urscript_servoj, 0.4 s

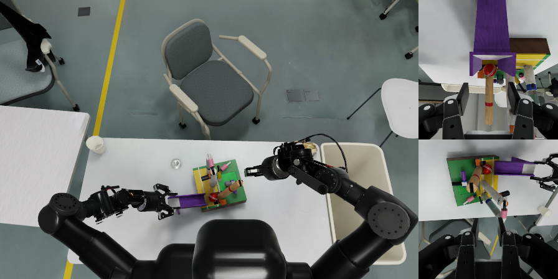R joints 130 -42 -34 99 -3 39 -24, 342 -96 395, 14 42 -89, -25 89 38, 30. L joints -83 55 39 -103 117 11 -16, 275 182 171, 19 -68 -71, 96 27 -1, 56. Camera 28 29 1372, 41 3 -91, 6 -100 0
servoj([2.2635, -0.7404, -0.5945, 1.7363, -0.0578, 0.6849, -0.4117]) # right
rq_move(167) # right
servoj([-1.4533, 0.9582, 0.6758, -1.7948, 2.0343, 0.1912, -0.2813]) # left
rq_move(91) # left

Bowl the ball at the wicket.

servoj([-1.5728, 1.1949, 0.7126, -1.8703, 2.0952, 0.1580, -0.3745]) # left
rq_move(88) # left
